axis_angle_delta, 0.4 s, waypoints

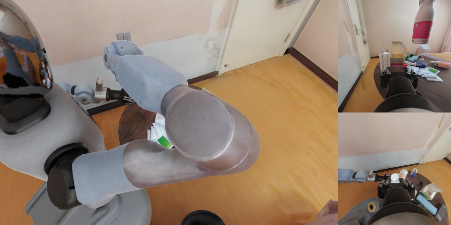R 358 97 310, 36 52 -77, 83 -56 0, 38. L 420 152 77, 80 -55 -26, -57 -82 0, 61. Camera 54 -456 870, 40 44 -80, 74 -67 -1

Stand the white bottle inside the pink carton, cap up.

right position: 6.2 3.9 -0.9; rotation: 0.32 -0.50 -0.81 0.9; gripper: 2.8
left position: 0.0 0.0 0.0; rotation: 0.05 -0.05 -1.00 0.9; gripper: 5.6
